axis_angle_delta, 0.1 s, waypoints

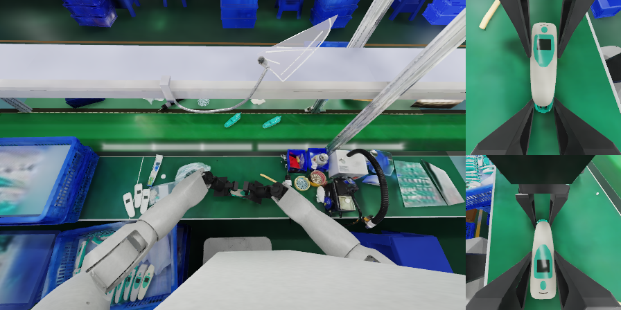R 385 -24 47, 15 69 -71, 98 -20 0, 37. L 400 53 19, -11 -56 -82, -98 19 1, 32. Base. Camera 159 59 963, 44 -2 -90, -2 -100 2

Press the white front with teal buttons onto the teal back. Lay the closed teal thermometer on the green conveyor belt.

right position: 0.2 0.9 -0.2; rotation: -0.35 0.89 0.29 0.4; gripper: 2.8
left position: 0.0 0.0 0.0; rotation: 0.57 0.09 0.82 0.3; gripper: 2.9
base: 0.0 0.0 0.0
